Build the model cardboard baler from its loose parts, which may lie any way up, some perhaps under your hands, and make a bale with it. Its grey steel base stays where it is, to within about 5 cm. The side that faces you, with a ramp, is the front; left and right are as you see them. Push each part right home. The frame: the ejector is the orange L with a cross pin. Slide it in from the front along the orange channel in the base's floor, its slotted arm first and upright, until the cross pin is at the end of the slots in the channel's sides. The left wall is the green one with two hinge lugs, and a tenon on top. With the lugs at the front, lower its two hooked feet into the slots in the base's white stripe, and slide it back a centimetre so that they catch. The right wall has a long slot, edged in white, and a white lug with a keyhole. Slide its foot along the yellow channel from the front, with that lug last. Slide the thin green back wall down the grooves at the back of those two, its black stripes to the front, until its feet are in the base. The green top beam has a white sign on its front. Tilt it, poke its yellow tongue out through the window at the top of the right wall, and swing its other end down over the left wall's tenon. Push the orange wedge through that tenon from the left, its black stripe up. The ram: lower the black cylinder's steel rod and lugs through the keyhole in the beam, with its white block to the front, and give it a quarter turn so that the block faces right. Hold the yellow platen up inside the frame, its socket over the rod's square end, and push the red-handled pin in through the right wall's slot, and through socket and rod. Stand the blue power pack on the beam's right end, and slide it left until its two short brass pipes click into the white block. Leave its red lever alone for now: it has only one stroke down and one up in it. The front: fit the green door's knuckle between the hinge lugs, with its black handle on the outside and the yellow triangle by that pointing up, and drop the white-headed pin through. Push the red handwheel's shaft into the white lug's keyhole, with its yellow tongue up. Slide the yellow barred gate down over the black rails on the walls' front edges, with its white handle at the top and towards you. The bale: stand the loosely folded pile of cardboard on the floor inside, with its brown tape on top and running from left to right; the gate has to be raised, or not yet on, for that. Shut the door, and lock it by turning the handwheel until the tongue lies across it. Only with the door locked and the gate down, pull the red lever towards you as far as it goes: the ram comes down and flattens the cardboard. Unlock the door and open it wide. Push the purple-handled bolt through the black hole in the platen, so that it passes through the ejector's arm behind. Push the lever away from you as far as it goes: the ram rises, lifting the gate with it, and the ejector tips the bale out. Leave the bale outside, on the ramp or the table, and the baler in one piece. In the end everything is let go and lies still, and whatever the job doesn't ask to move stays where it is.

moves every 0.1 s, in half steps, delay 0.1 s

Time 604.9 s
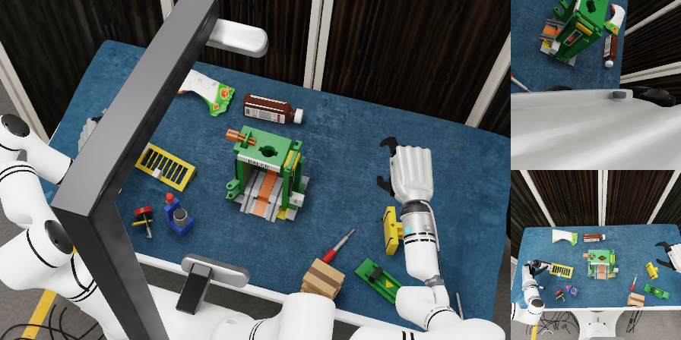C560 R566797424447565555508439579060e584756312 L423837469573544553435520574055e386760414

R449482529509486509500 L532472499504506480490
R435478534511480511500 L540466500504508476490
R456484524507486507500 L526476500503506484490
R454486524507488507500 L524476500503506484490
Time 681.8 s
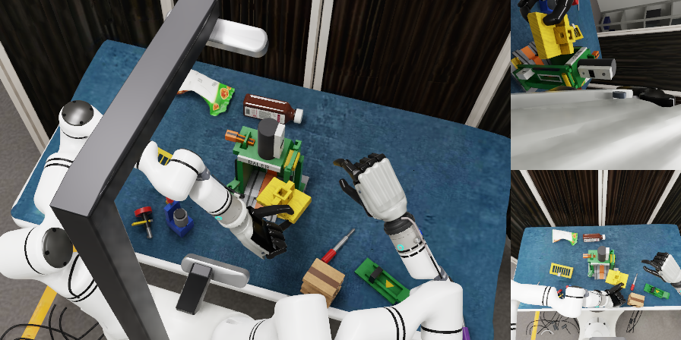C560 R545792414425541552473409532044e581777334 L520822406587506550504598482018e421758420

R507504491489522505500 L472560516511484513490
R505508494489522505500 L472560516511486513490
R512510503488522505500 L472562516511486509490
R517514512486522505500 L470564517511486507490
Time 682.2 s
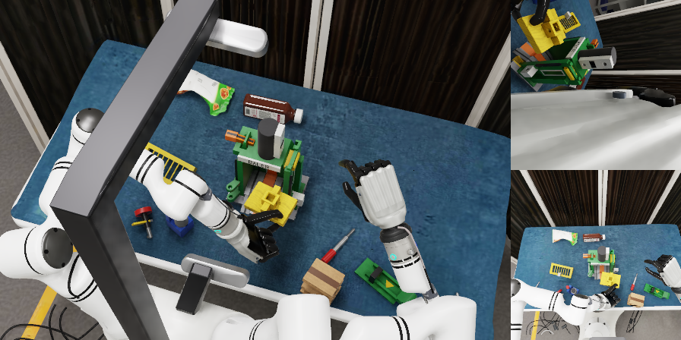C560 R546791414432541561482410540044e583773326 L515834410579509560497599489018e424763419

R519514516486522503500 L469564513509488507490
R532518525482524500500 L470562517510488501490
R545522534476528498500 L472562524511486495490
R559524536474526496500 L483546527509490495490
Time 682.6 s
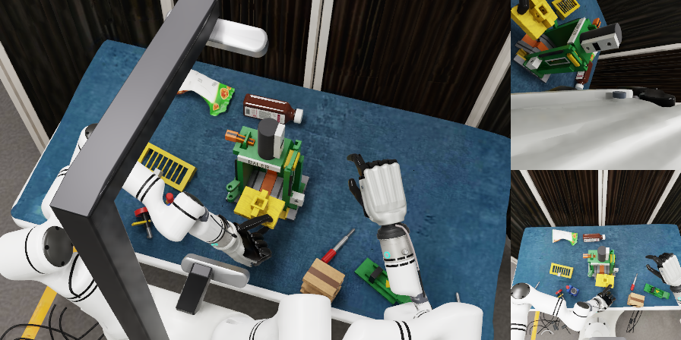C560 R552794418443547567491415552044e584770323 L509845413573505568497600497018e425772417

R561524532474522496500 L495528528505492494490
R546516522482516494500 L504510522503496494490
R543514512482516494500 L502506518
R557520509478520494500 L506502519
